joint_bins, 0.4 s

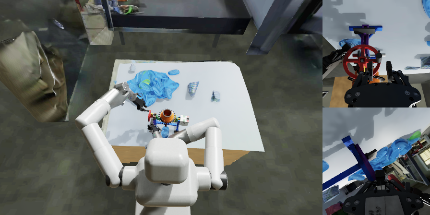R joints 79 9 -117 -109 -58 51 64, 408 95 94, 76 27 -59, 6 87 49, 0. L joints -107 34 127 -65 121 -4 67, 505 151 181, -5 -50 -87, 99 -10 0, 26. Camera -122 19 1243, 51 1 -86, 3 -100 1

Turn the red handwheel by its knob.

121 123 128 147 131 120 117 0 128 128 128 128 128 128 128 95
